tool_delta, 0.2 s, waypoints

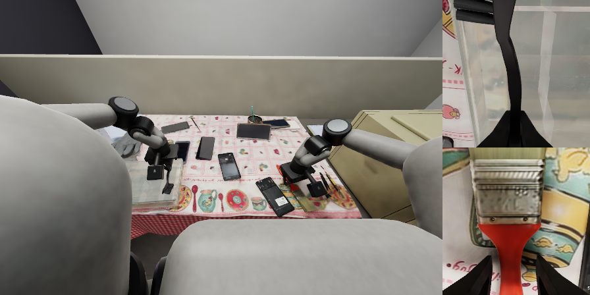R 275 493 307, 1 100 0, -95 1 -30, 33. L -199 434 331, 0 100 1, -100 0 -9, 7. Base. Camera 508, 0 70 71, 100 0 0

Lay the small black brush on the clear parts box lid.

R498498501500500500501 L500499502500501501493 B500500500
